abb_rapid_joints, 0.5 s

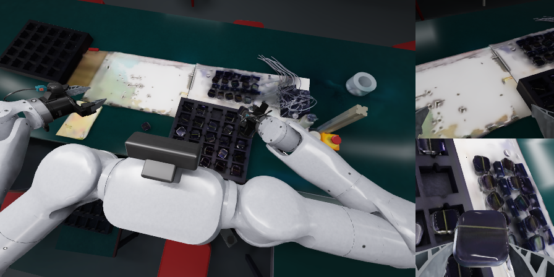R joints -24 1 -3 -138 33 31 6, 357 -178 211, 60 35 -72, 80 -33 50, 41. L joints -3 55 6 -128 -64 24 -44, 258 390 333, 76 -34 -55, -40 -92 1, 83. Camera 27 -74 864, 27 5 -96, 20 -98 0
T_ROB_R: MoveAbsJ [-23.8,1.4,-2.9,-137.6,32.7,31.1,6.4], vmax, fine, tool0;
T_ROB_R: g_MoveTo 41.3;
T_ROB_L: MoveAbsJ [-2.8,54.9,5.8,-128.3,-63.6,23.9,-44.5], vmax, fine, tool0;
T_ROB_L: g_MoveTo 82.6;

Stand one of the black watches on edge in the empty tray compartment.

T_ROB_R: MoveAbsJ [-23.3,-3.0,-2.9,-136.5,27.9,30.7,10.8], vmax, fine, tool0;
T_ROB_R: g_MoveTo 0.0;
